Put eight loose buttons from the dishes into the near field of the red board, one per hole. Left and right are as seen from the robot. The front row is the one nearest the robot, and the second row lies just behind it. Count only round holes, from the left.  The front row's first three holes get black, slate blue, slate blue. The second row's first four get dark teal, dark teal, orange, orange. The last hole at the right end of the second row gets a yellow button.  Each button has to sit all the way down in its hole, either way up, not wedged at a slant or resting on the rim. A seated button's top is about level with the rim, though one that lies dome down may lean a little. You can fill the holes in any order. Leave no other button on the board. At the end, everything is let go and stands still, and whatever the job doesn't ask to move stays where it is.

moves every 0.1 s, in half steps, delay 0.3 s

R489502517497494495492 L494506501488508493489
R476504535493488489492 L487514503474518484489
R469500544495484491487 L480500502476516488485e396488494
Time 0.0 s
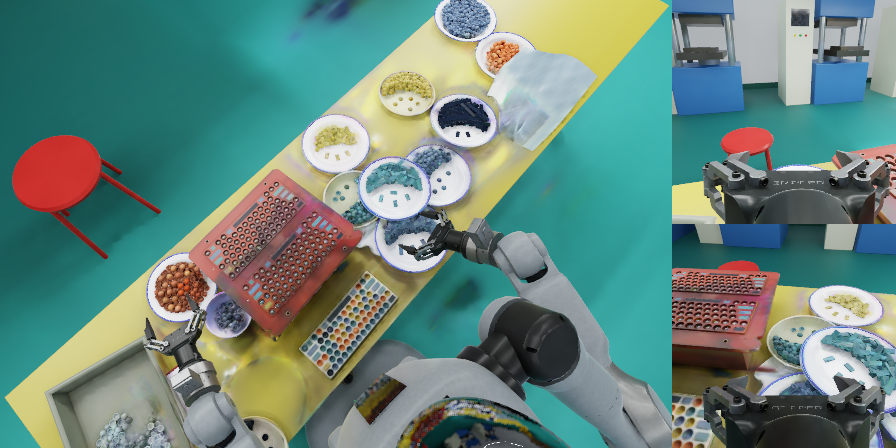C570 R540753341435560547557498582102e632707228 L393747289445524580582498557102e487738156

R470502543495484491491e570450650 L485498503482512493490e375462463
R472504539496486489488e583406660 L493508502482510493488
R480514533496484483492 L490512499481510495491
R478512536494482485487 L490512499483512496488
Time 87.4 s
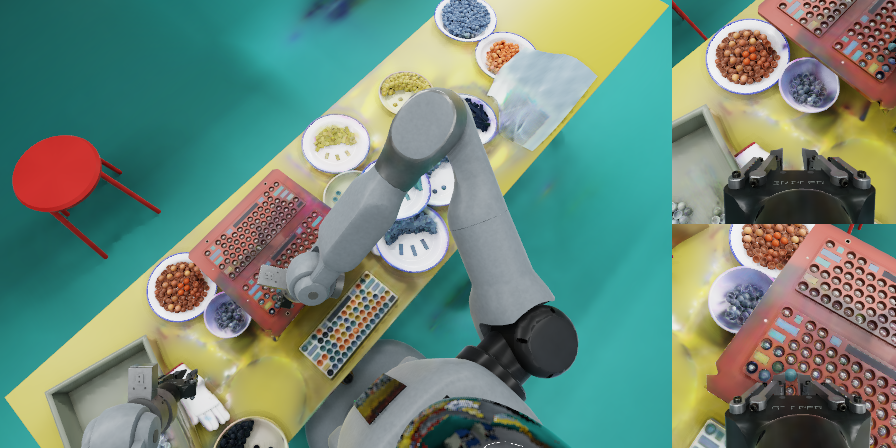C570 R459762300466593516518490598015e535630338 L414745250496594535600502506023e421605165

R504516498e502528510
R503510497e504524508
R503506497
hold
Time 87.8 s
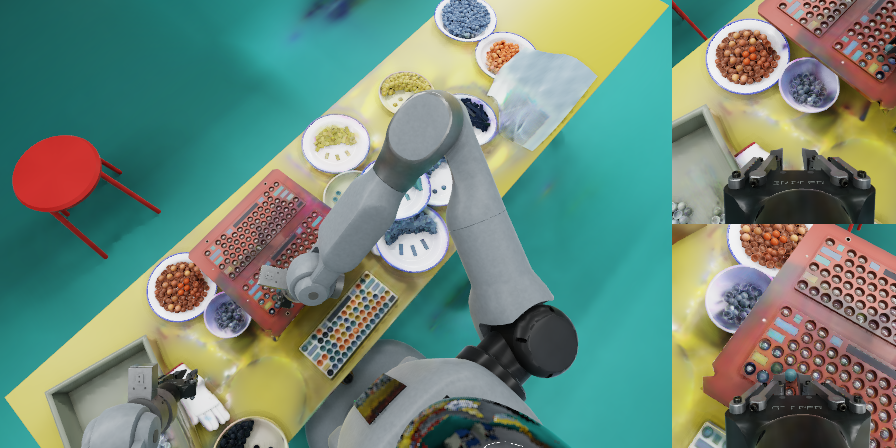C570 R458764301466593516518489598015e535631339 L414745250496594535600502506023e421605165

hold
hold
hold
hold
R500502497
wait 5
R500500497
hold
hold
hold
hold
R500500500500500500514
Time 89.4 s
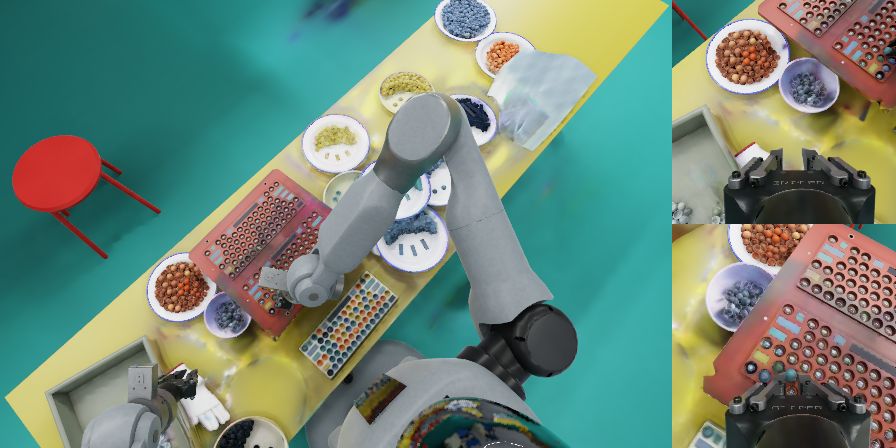C570 R459765300466593516518490598015e535634339 L414745250496594535600502506023e421605165

R500500500500500500506
hold
hold
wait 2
R501498508
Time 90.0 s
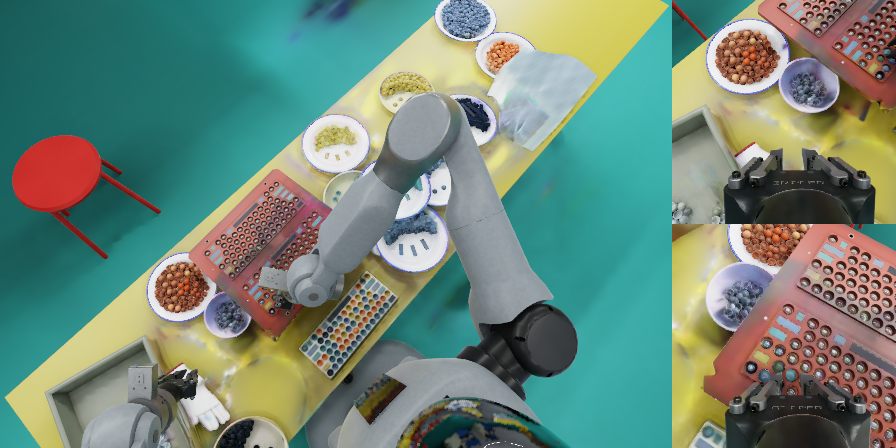C570 R459765300466593516518490598021e535634339 L414745250496594535600502506023e421605165

R503498515503500500500
R502498517
R501500511
R500500503e509516508
R498500496e506520508
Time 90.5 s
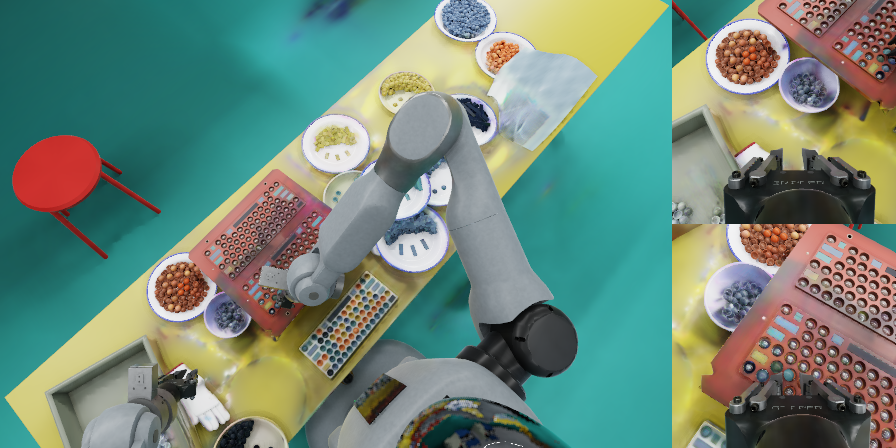C570 R459765301466593516517489598021e535634340 L414745250496594535600502506023e421605165

R498498493
R503498497
R505498507
R506498515
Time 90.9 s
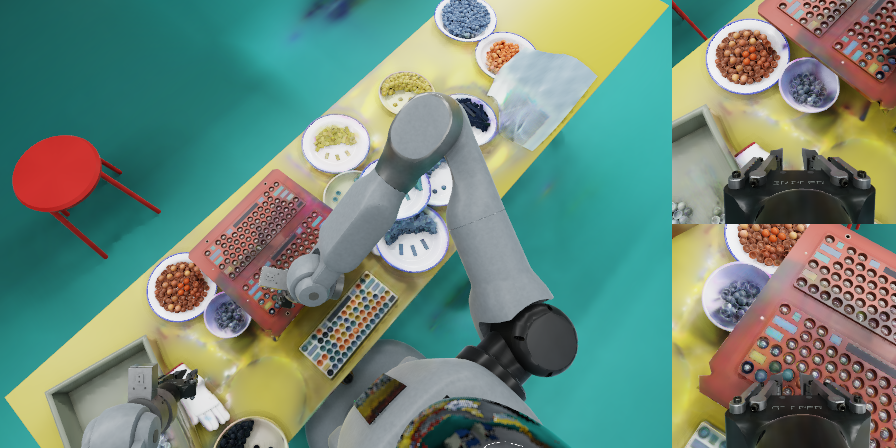C570 R459765301466593517518488598021e536635341 L414745250496594535600502506023e421605165

R503500513e516510508
R502504507e511514509
R500506503
R499506504
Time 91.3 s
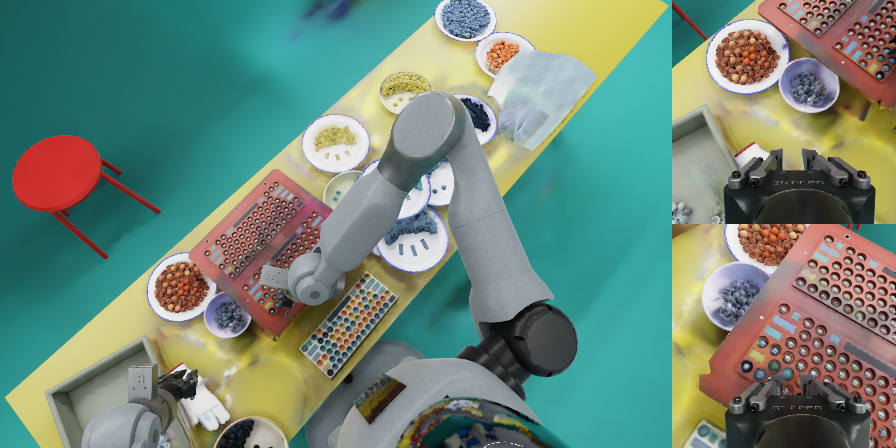C570 R459765302466593517517489598021e537636341 L414745250496594535600502506023e421605165

R499504504
R499502504
R499502504
R499502504
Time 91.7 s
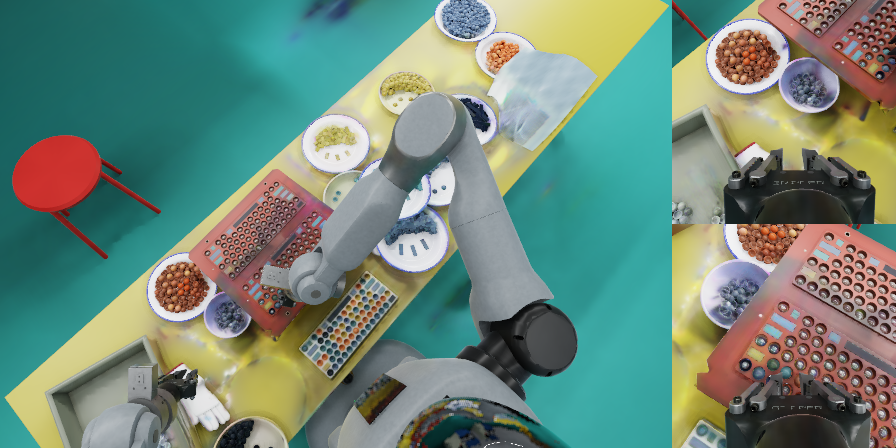C570 R460765302466593517517489598020e538637342 L414745250496594535600502506023e421605165

R499502504
R499500504
R499500504
R499500504
R499496502
R500490500
R499492504
R499496507
R501500506
R499502504
R500504503
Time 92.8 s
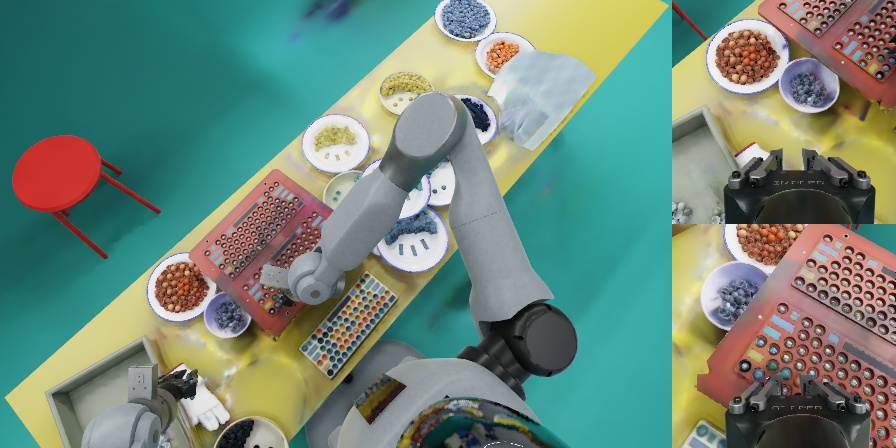C570 R459765302467593517518489598020e538637342 L414745250496594535600502506023e421605165

R502506501
R500504500
Re505510504
Re505508504
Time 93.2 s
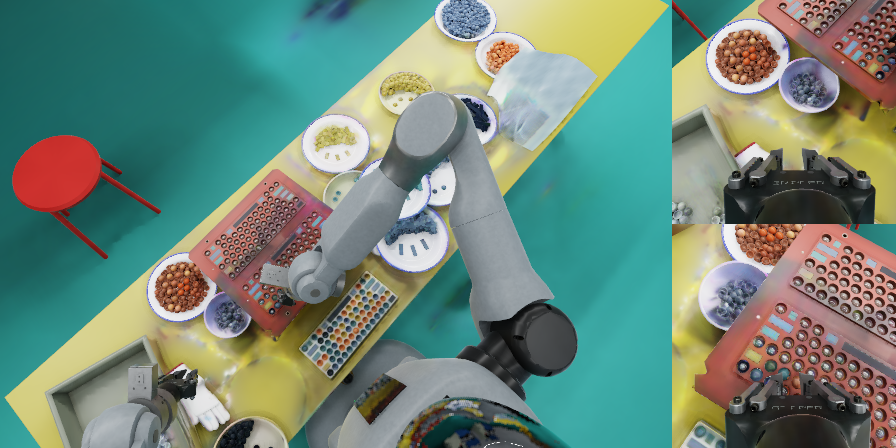C570 R459765302466593517518488598020e538637342 L414745250496594535600502506023e421605165

hold
hold
hold
R503476500
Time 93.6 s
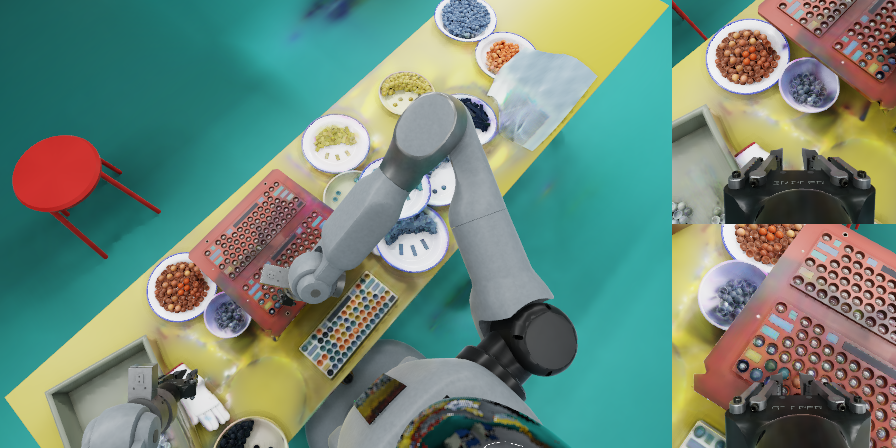C570 R459766302467593517518488598020e539638342 L414745250496594535600502506023e421605165

R503450500
R515426497496498502500
R529416496493496502500
R535432495492498501505
R531448494493498502505
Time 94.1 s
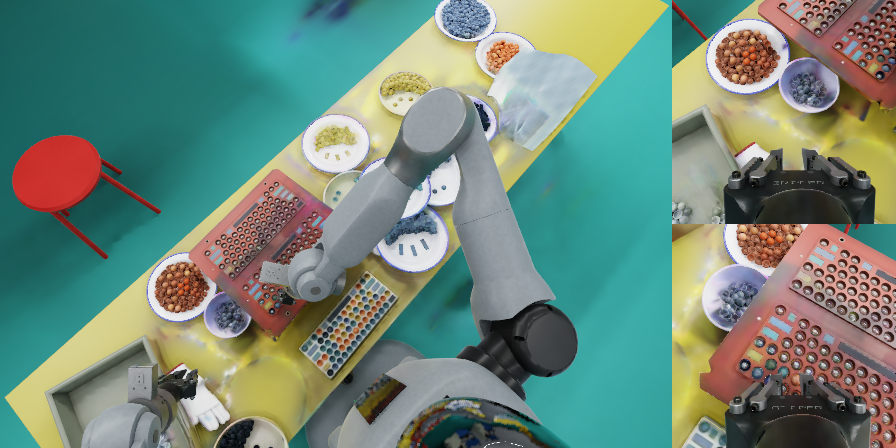C570 R460760302467593516517489598020e542635342 L414745250496594535600502506023e421605165

R518474497
R507490498
hold
hold
